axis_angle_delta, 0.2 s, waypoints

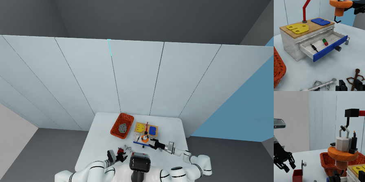R 289 -125 232, 33 92 -20, 94 -35 -2, 46. L 187 119 138, 46 -68 -57, -79 -60 7, 27. Camera -67 14 1340, 68 2 -73, 5 -100 2

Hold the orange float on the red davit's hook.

right position: 0.3 0.1 0.7; rotation: -0.67 -0.51 0.54 0.7; gripper: 4.6
left gripper: 2.6
